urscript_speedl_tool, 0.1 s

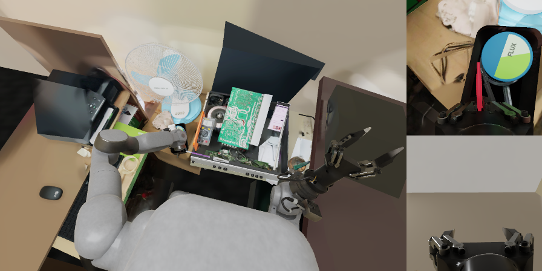R 382 408 151, 42 -84 35, 88 28 -38, 88. L -179 1243 424, -16 96 22, 93 7 36, 9. Camera 1028, 0 93 37, 100 0 0

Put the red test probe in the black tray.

speedl(in_tool([0.000, 0.000, 0.000, 0.00, 0.00, 0.00]), a=5) # right
rq_move(0) # right
speedl(in_tool([-0.003, 0.004, -0.004, 0.00, 0.00, 0.00]), a=5) # left
rq_move(184) # left
